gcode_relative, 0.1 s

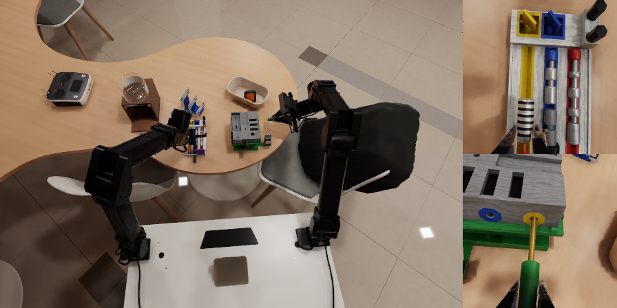R 459 -219 77, 8 84 -54, 100 -4 8, 14. L 409 136 52, 50 -9 -86, -6 -100 7, 11. Camera -139 -7 927, 47 -2 -88, -7 -100 -1

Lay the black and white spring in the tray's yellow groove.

T1 G91 G1 X0.0 Y0.0 Z0.0 A0.0 B0.0 C0.0 S0.0
T2 G91 G1 X1.4 Y-0.2 Z-4.0 A0.0 B0.0 C0.0 S6.6
